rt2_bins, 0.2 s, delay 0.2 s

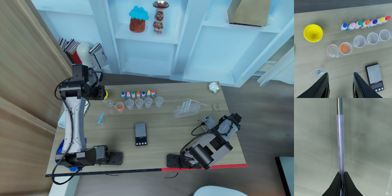R 148 -394 46, 3 2 -100, 53 -85 0, 5. L 275 229 294, 43 -16 -89, -8 -99 14, 32. Camera -105 -13 987, 47 1 -88, 4 -100 1

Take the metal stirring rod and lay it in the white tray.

0 126 138 142 133 120 119 255 128 116 123 116 132 124 171
